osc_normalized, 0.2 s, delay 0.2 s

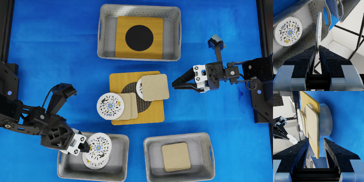R 18 -124 76, -9 93 -35, 2 -35 -94, 26. L -166 133 129, -33 -64 -69, -25 -65 72, 3. Camera -156 6 786, 21 -1 -98, 0 -100 1

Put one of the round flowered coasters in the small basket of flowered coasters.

[0.000, 0.000, 0.000, 0.000, 0.000, 0.000, 0.03, -0.014, 0.015, -0.084, 0.151, 0.101, -0.017, 1.00]
